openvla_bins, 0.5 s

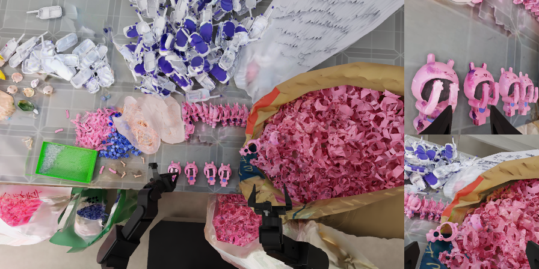R 236 185 1155, 5 -91 41, 96 -6 -27, 99. L -123 174 1421, 52 -39 76, 79 -12 -60, 35. Camera 1509, 0 -13 -99

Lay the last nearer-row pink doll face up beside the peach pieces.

128 128 128 128 128 128 252 149 90 130 155 67 148 86
